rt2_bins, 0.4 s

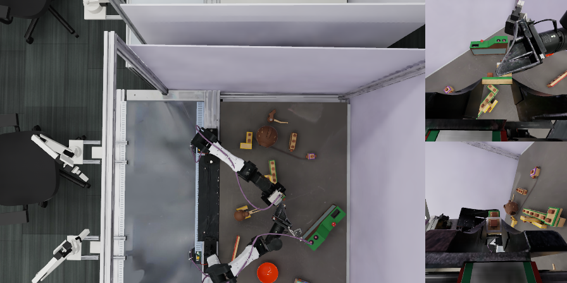R 357 19 252, 48 87 -5, 16 -15 -98, 31. L 342 45 252, 70 -66 -27, -69 -73 -1, 63. Camera 56 289 2009, -3 2 -100, 100 1 -3

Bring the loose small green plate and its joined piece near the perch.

0 128 127 128 128 128 128 68 129 129 128 128 130 130 192
